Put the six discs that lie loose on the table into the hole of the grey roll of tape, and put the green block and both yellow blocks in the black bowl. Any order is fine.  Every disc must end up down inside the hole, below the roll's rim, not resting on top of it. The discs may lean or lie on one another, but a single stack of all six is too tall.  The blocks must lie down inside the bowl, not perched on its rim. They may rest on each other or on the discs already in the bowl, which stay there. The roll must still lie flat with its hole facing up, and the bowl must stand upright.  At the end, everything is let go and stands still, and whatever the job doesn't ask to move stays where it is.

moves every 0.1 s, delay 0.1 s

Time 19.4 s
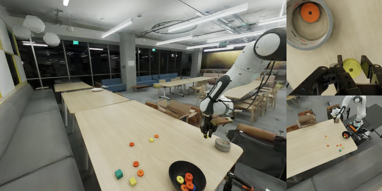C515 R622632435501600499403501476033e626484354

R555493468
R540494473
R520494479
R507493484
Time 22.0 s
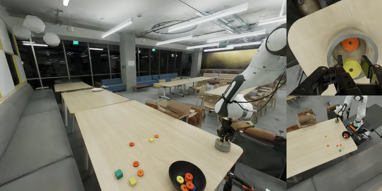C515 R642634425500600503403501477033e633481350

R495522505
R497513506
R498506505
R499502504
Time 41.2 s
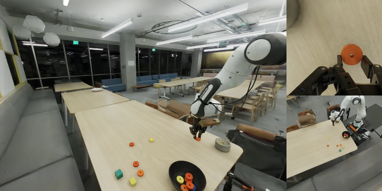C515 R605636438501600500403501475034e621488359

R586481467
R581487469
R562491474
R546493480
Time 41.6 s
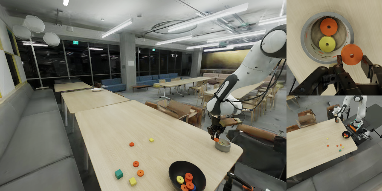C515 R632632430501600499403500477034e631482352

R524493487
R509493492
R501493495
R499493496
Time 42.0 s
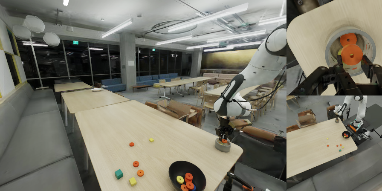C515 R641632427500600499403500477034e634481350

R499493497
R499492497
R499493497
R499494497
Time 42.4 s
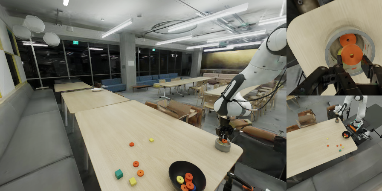C515 R641632427500600500403500476034e634481349

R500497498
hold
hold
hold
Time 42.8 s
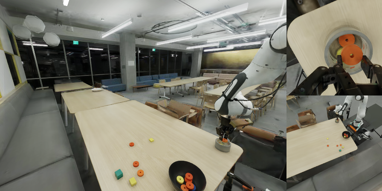C515 R640630426500600501403500476034e634480348

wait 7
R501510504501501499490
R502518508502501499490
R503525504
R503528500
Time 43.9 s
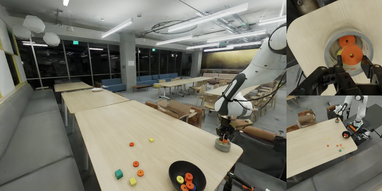C515 R641632426500600501403500477034e634481349

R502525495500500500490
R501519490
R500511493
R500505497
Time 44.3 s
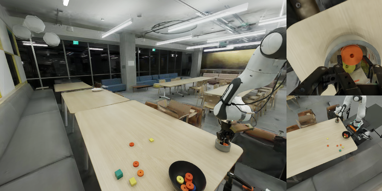C515 R642639423500600499403500477034e633483354

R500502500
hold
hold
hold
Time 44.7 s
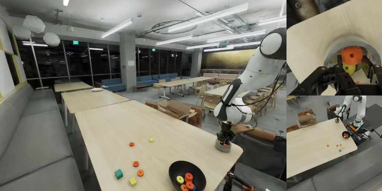C515 R642639423500600500403500477034e633483354

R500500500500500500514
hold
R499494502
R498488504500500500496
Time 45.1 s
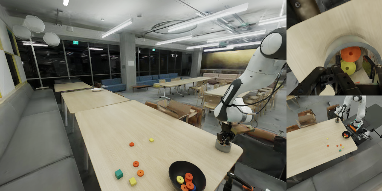C515 R642640423500600501403500477044e633483354

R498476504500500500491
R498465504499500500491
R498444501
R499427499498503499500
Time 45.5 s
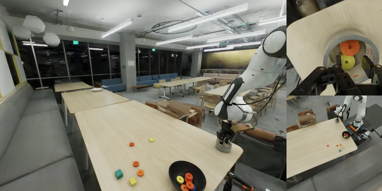C515 R641636424500600502403500476038e634482351

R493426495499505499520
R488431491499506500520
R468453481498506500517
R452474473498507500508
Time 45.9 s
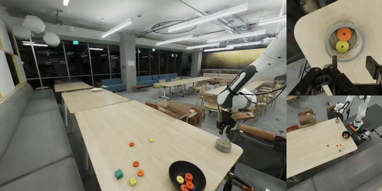C515 R639617426500600502402500479054e636476336

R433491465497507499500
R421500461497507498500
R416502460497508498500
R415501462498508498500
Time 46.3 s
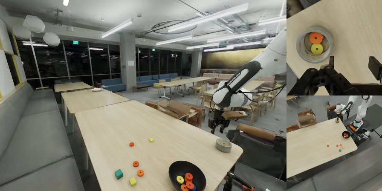C515 R619614418499600501401499484058e635474328

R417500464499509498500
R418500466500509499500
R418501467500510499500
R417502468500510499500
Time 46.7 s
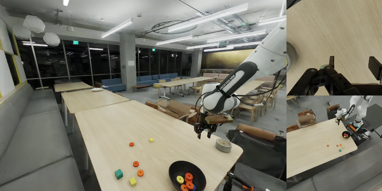C515 R592615408500600500400500491058e630474326

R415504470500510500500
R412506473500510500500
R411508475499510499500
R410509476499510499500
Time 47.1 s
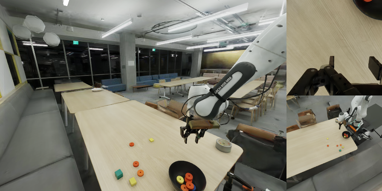C515 R567615397499600501400499498058e625475327

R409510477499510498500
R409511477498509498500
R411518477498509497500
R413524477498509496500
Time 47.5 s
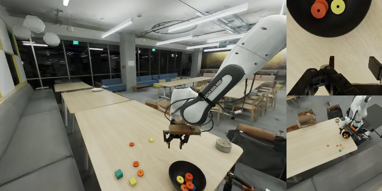C515 R540616388497600502400497506058e616478333

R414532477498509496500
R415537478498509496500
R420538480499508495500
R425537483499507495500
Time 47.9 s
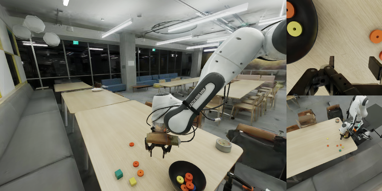C515 R515623378496600500401496513058e603485340

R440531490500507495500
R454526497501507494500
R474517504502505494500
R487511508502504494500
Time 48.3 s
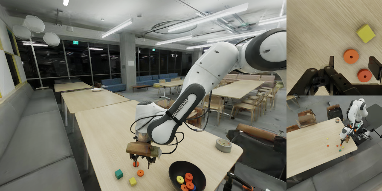C515 R497631371496600498402496518058e590495345

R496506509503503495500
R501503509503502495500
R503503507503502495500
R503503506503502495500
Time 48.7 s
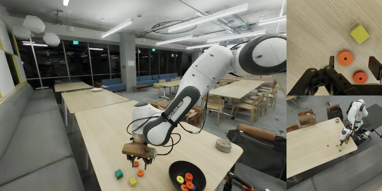C515 R494632372496600498402497519058e588497346

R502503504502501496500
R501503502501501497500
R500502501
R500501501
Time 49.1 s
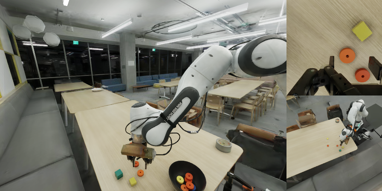C515 R495633373500600500402500520058e587498345

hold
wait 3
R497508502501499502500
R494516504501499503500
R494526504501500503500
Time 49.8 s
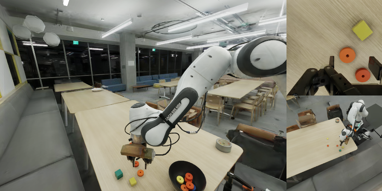C515 R495633374501600500402501520058e586499346

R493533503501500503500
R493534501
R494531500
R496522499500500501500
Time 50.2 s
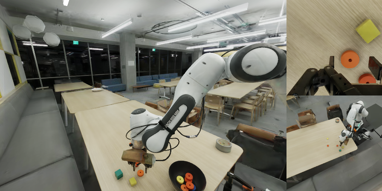C515 R495642374501600501402501520058e583503347

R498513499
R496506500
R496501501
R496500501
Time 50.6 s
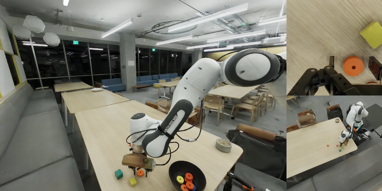C515 R495646374502600500402502520058e581505348

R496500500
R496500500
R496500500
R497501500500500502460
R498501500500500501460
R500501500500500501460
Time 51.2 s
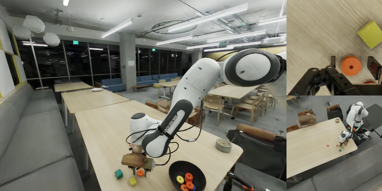C515 R494646374501600500402501520050e581505348

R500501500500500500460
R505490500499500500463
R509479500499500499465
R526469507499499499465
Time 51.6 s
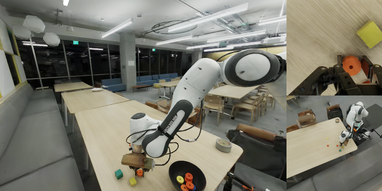C515 R494646374500600501402500520034e581505348

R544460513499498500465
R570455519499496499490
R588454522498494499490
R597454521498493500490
